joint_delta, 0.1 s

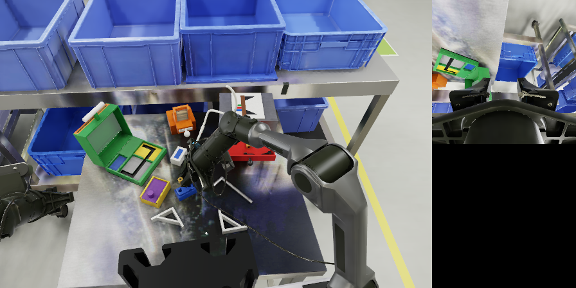R joints 27 117 -87 43 58 85, 341 15 75, -8 62 -78, 99 16 4, 13. L joints 8 56 -38 -2 35 2, 268 332 162, 64 8 -76, -12 99 1, 43. Camera -116 -6 739, 65 -9 -76, -14 -99 0

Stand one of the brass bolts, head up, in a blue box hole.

R504506500529506506487 L500500500500500500501
